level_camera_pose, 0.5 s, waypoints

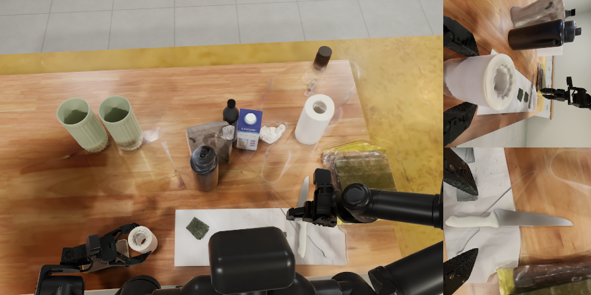R 295 1178 266, 0 100 0, 99 0 -17, 95. L -240 1178 208, 89 37 28, 30 0 -95, 74. Camera 1235, 0 90 43, 100 0 0
R574795316500600500599500483095 L440795302589537528530500405074

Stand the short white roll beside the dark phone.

R574795316500600499599500483094 L439798302588537528531500405060
